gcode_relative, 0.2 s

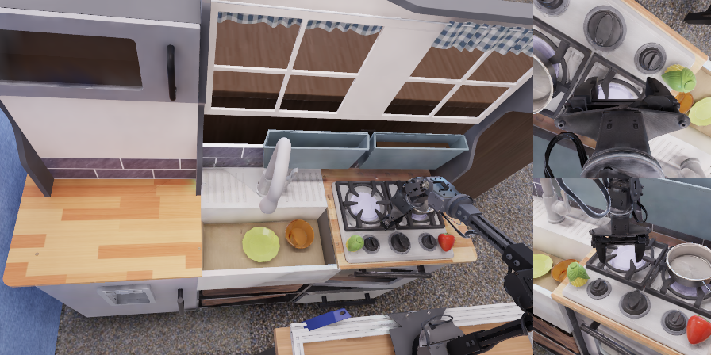R 285 38 78, -2 4 -100, -54 84 4, 55. Camera -11 497 814, 47 -19 -86, -8 -98 18

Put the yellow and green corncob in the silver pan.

G91 G1 X-11.4 Y23.4 Z-0.3 A-0.6 B-0.3 C2.1 S55.5
